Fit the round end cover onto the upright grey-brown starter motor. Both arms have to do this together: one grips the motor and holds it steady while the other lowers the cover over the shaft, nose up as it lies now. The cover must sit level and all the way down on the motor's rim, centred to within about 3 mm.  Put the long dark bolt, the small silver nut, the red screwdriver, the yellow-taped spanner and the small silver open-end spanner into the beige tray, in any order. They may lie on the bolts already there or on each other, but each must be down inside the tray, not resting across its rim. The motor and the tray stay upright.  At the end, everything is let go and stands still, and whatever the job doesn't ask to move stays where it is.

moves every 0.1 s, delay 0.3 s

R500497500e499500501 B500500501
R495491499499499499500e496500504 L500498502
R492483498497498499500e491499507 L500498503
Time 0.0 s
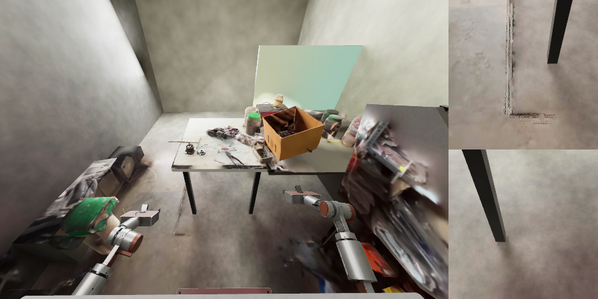C537 R601692397497565576600503501084e609657258 L393707376499566575600502500084e390660236 E500537

R491474496496498498500e487498511 L501499502
R492467492496498498500e485498512 L501499502
R494464488495498498500e482497513
R496463483494499498500e481496514
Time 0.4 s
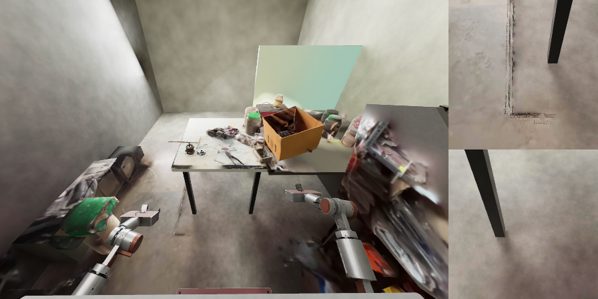C537 R600687395498567574600501502084e606657260 L393707375499566575600502500084e390660236 E500537

R497463478494500498500e480496514
R498464474494500499500e480495514
R498467472493500500500e481494514
R498472470493501501500e482494514
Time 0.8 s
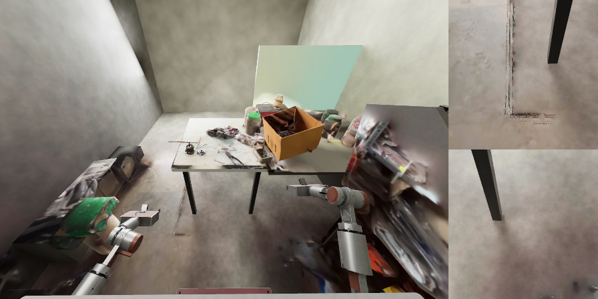C537 R599673390499572569600498503084e600656264 L393707376499566575600502500084e390660236 E500537

R498477471495501501500e483495511
R497482475495501502500e486495508
R496487481496501502500e490496508
R496492490e494498504
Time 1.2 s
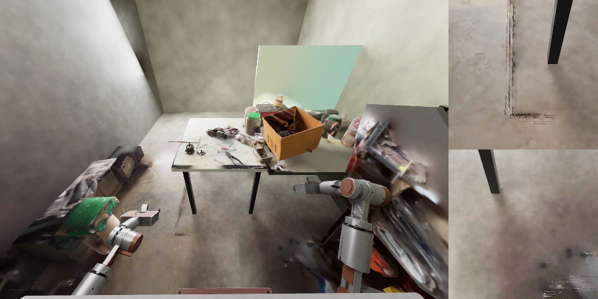C537 R600658376501579561600498501084e591654271 L393706376499566575600502500084e390660236 E500537

R496497497e498499502
R497499500
R497500501
R497500501
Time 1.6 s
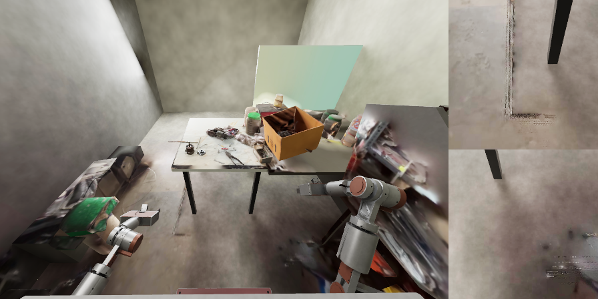C537 R600653368501582558600500499084e587653273 L393706376499566575600502500084e390660236 E500537

R497500501
R497500501
R498500501
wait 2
B505502501
B509505501
B513507501
B516509502
B517510502
B517510502
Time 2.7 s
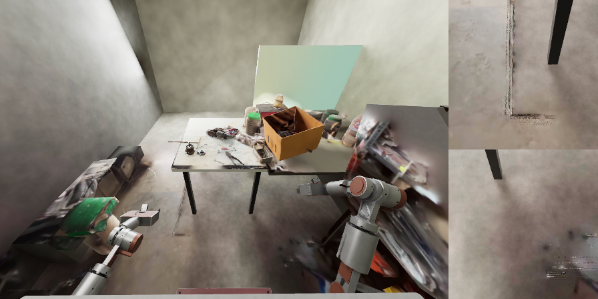C537 R600653369501582558600500499084e587653273 L393706376499566575600502500084e390660237 E500537

B517510502
B517510502
B518510503
B518510502
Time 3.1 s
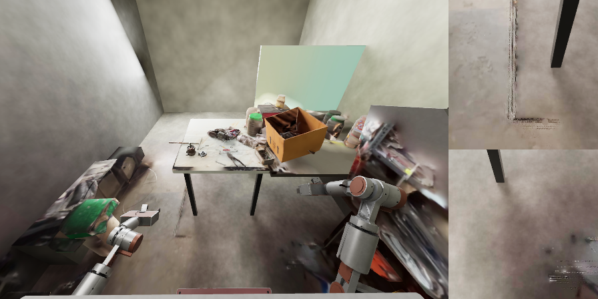C537 R603652369500582558600500500084e591651273 L396705374498566575600502501084e394659234 E500537

B518510502
B518510502
B517510503
B517510503
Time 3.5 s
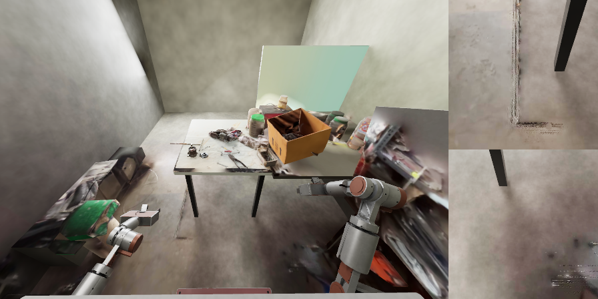C538 R600654368501582558600500500084e588653272 L393707374498566575600502500084e391661235 E500537

B517510502
B517510502
B518510502
B518510502
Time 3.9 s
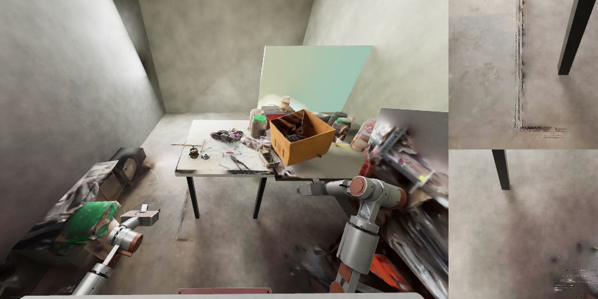C538 R603652364501582558600500499084e590651269 L396705372499566575600502500084e393659232 E500537

B518510503
B517510503
B517510502
B517510502
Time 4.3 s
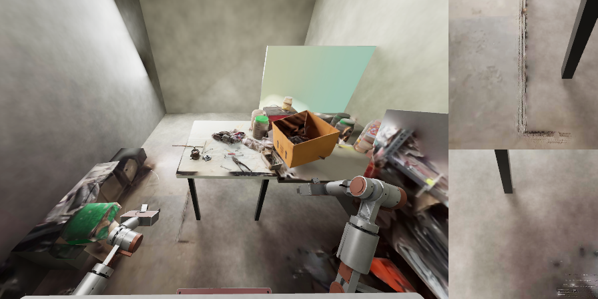C537 R602649367501582558600500499084e589649271 L395703375499566575600502500084e392656235 E500537

B517509502
B518510502
B518510502
B518510502
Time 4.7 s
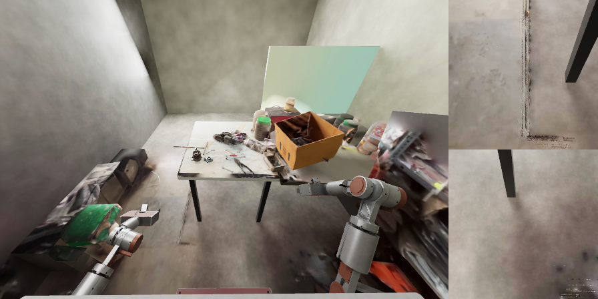C537 R597650369501582558600500499084e585649273 L391703376498566575600502500084e388657236 E500537

B518510502
B517510502
B517510503
B517510503
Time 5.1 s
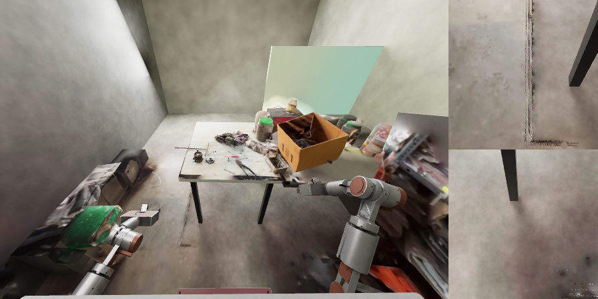C537 R602651369501582558600500499084e589650273 L395704376499566575600502500084e392658236 E500537

B517510503
B517510503
B517510502
B517510502
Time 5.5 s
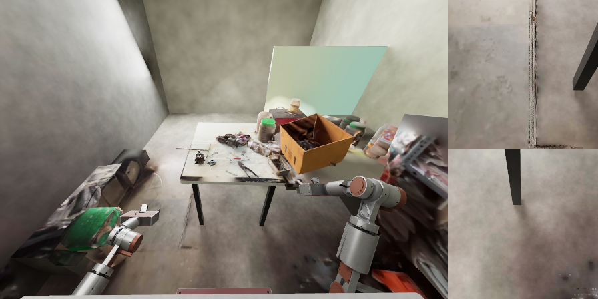C538 R601656364501582558600500498084e587655269 L394709373499566575600502499084e390663234 E500537

B518510502
B518510502
B518509502
B518510502
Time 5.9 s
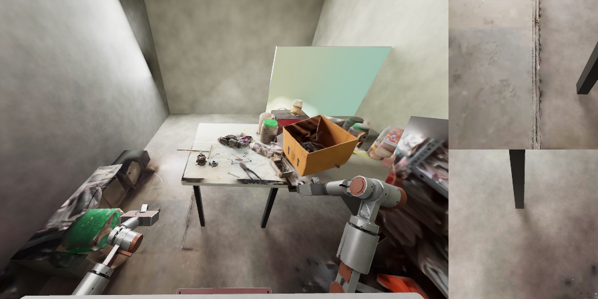C537 R602656367501582558600500499084e589655271 L395709374498566575600502500084e392662234 E500537

B517510502
B517510502
B517510502
B517510503
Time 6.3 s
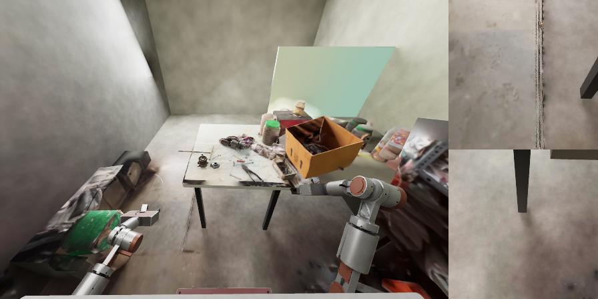C537 R600655366501582558600500500084e588655270 L393709372498566575600502500084e390662233 E500537

B518510503
B518510503
B518510502
B517510502
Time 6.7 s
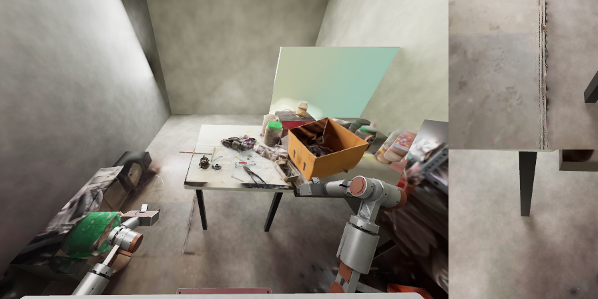C537 R601650366500582558600500500084e590650270 L395704371498566575600502501084e393657231 E500537

B517510502
B517509502
B517509502
B518509502
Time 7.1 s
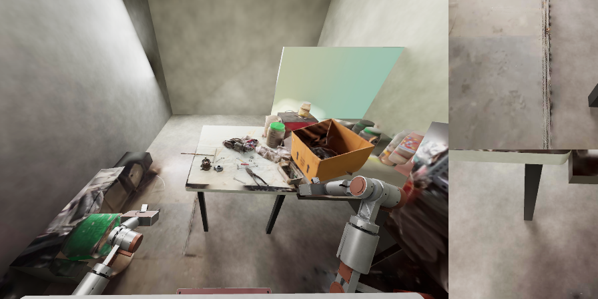C537 R600653364501582558600500498084e586652268 L393706373499566575600502499084e389660233 E500537

B518510502
B518510503
B517510503
B517510502
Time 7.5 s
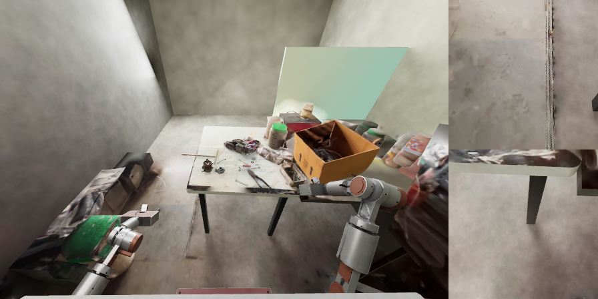C537 R598649364501582558600500499084e585649268 L391703373499566575600502499084e387656233 E500537

B517510502
B517510502
B518510502
B518510503
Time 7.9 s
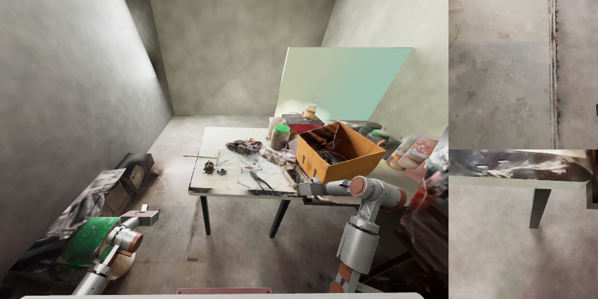C538 R602654368501582558600500500084e590654272 L395708374498566575600502500084e393661234 E500537

B518510503
B518510502
B517510502
B517510502
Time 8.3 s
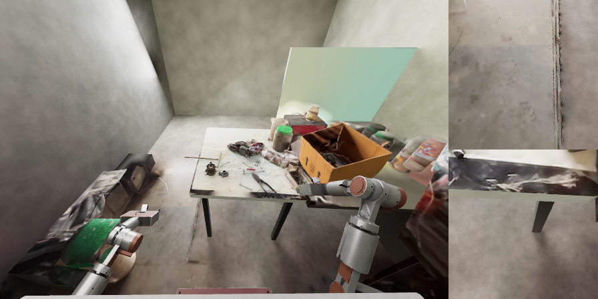C537 R601655369501582558600500499084e588655273 L394709376499566575600502500084e391662237 E500537

B517510502
B517510502
B517510502
B518510502
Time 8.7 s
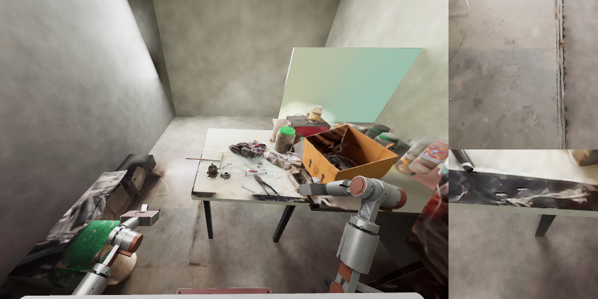C537 R599653369500582558600500500084e587652273 L392706375498566575600502501084e390660235 E500537

B518510503
B518510503
B518510502
B517510502
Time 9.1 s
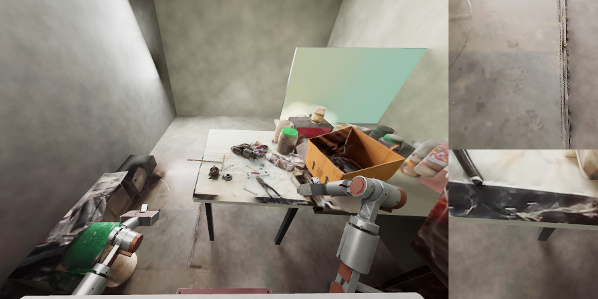C537 R595652362502582558600500498084e581651267 L388705372499566575600502499084e384659232 E500537

B517510502
B517509503
B517509502
B517509502
